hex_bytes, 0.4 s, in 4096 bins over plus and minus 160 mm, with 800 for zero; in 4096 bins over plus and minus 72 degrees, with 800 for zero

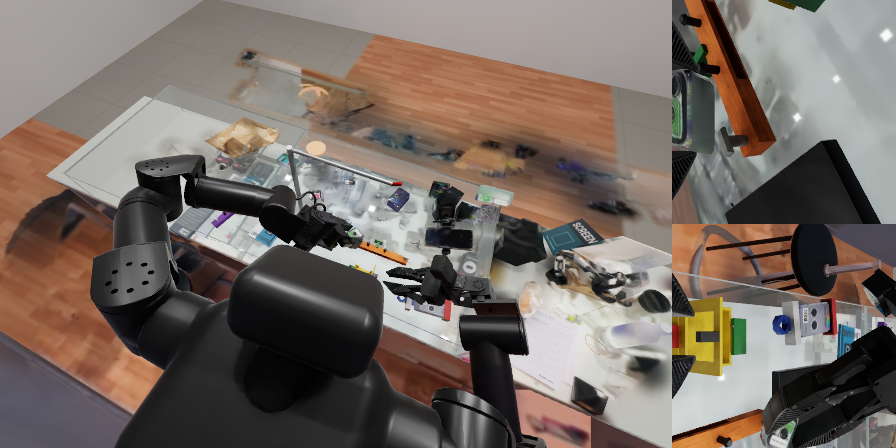R 154 791 278, -74 57 35, 42 0 91, 26. L 57 821 442, 54 77 33, -52 0 85, 53. Camera 894, 0 86 51, 100 0 0

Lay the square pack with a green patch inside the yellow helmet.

800800800800800800BE18F04F86A6A557F6AB98BA
